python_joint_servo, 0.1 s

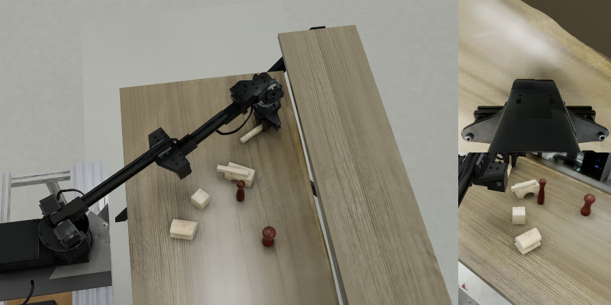R joints 28 82 -96 0 102 -4, 443 235 15, 3 3 -100, 52 -85 -1, 9. Camera 241 -554 1196, 8 52 -85, 99 -15 0
arm.servo_j([0.480, 1.423, -1.672, 0.003, 1.787, -0.075])
arm.gripper.move(0.009)

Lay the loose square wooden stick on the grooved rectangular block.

arm.servo_j([0.475, 1.199, -1.383, -0.005, 1.746, -0.047])
arm.gripper.move(0.000)
